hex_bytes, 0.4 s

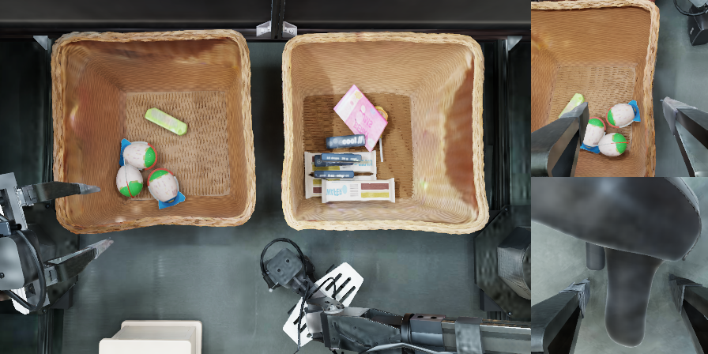R 100 784 -179, 0 100 0, 70 0 71, 61. L -212 524 -25, 69 68 24, 19 15 -97, 59. Camera 801, 0 100 5, 100 0 0

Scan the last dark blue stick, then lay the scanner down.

7FA8106E68008007FC0088008008008047F97FE0AD
